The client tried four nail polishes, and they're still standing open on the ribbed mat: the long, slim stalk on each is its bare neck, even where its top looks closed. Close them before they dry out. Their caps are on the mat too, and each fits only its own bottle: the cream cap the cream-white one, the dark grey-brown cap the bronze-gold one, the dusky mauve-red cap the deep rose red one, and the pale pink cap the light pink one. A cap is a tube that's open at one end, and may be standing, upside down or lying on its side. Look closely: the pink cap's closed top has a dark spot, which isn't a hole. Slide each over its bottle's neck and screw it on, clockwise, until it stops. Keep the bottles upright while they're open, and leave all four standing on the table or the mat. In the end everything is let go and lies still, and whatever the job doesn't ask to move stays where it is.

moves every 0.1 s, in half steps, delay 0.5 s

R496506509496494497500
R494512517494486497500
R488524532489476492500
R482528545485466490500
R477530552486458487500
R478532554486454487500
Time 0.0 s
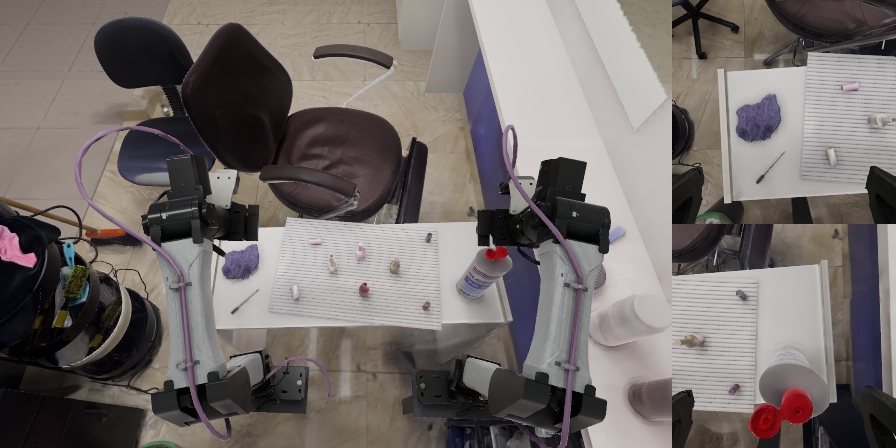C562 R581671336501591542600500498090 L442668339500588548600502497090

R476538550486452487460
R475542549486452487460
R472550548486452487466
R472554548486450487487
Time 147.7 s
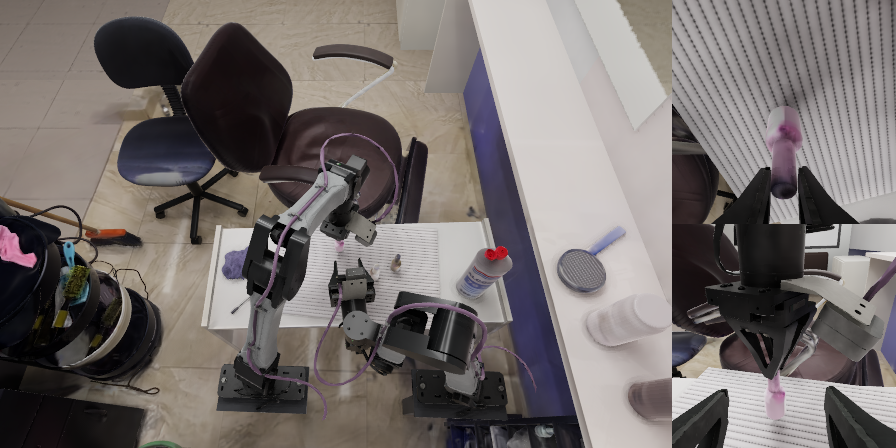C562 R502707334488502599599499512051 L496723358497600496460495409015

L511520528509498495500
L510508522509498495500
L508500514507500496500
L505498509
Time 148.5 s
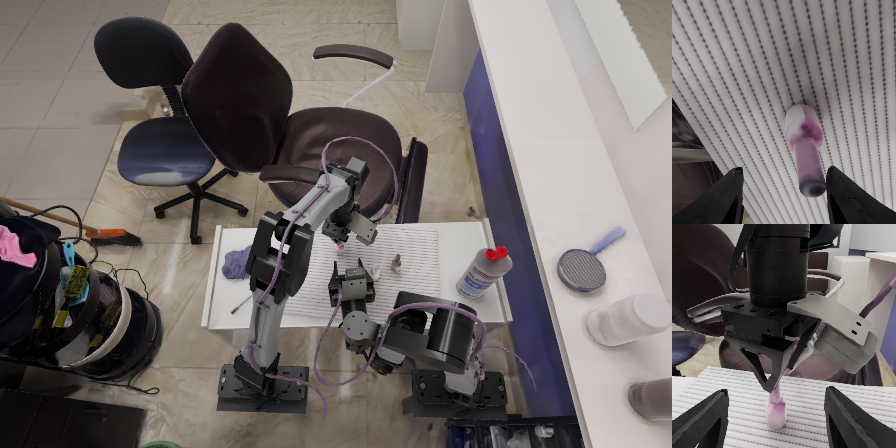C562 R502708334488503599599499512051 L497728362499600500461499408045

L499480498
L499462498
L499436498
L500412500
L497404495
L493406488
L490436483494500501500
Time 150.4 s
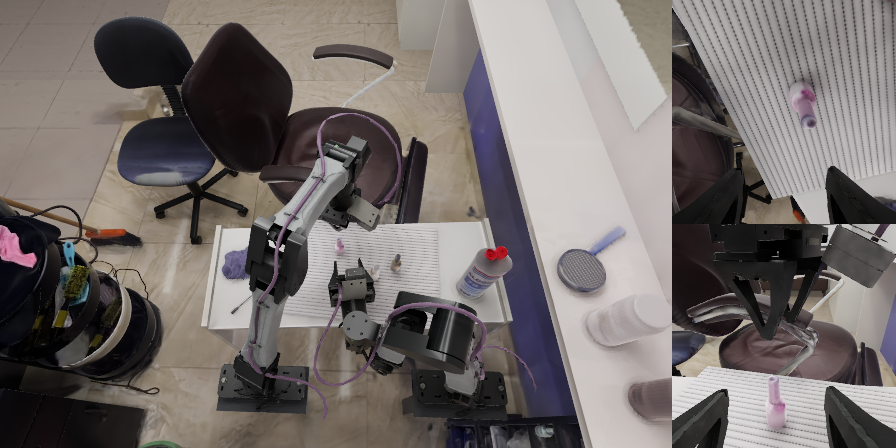C562 R502708334488503599599499512051 L498711363500600499461499408045

L498496501
hold
L498496501
hold
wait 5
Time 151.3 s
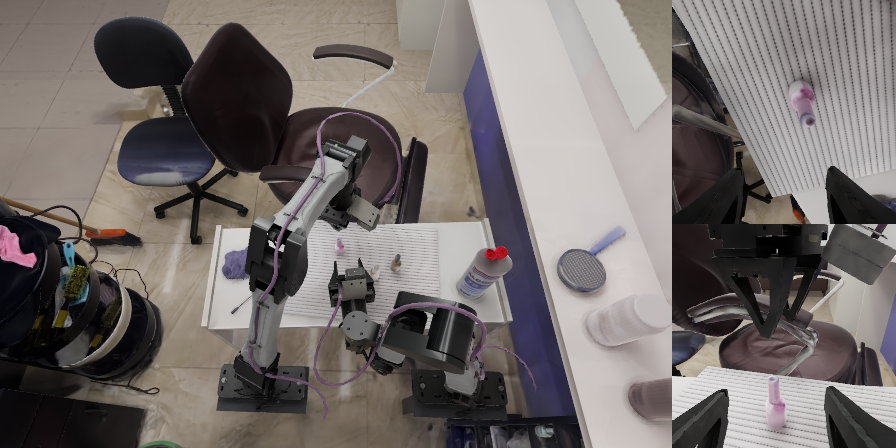C562 R502708334488503599599499512051 L497710363500600500461500408045

hold
hold
hold
hold
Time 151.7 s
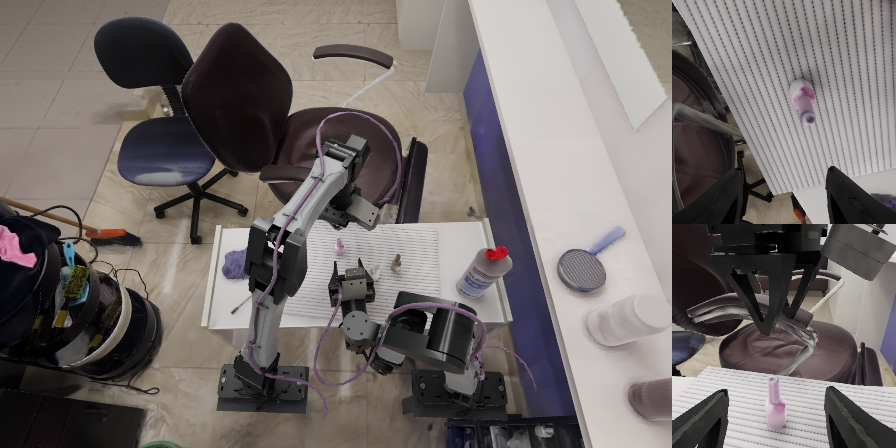C562 R502708334488503599599499512051 L497710363500600500461500408045

hold
hold
hold
hold
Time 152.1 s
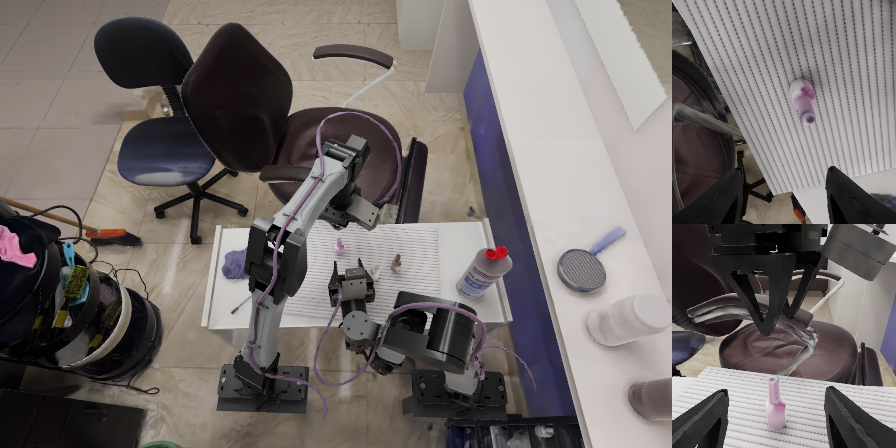C562 R502708334488503599599499512051 L497710363500600500461500408045

hold
hold
hold
hold
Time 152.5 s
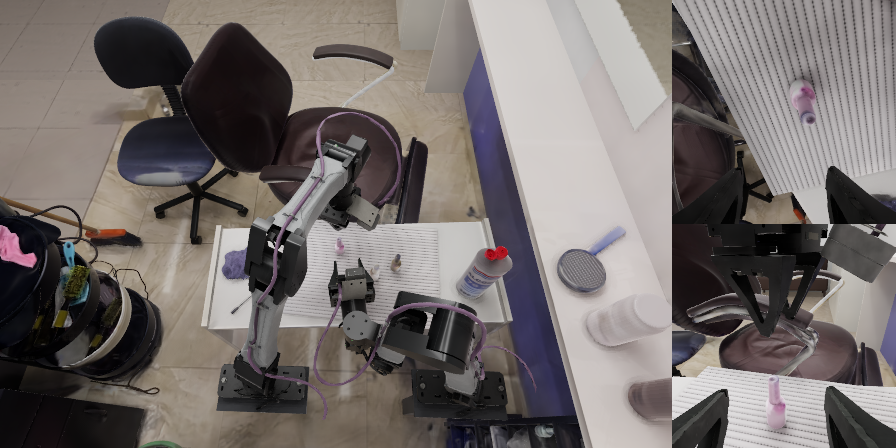C562 R502708334488503599599499512051 L497710363500600500461500408045

done
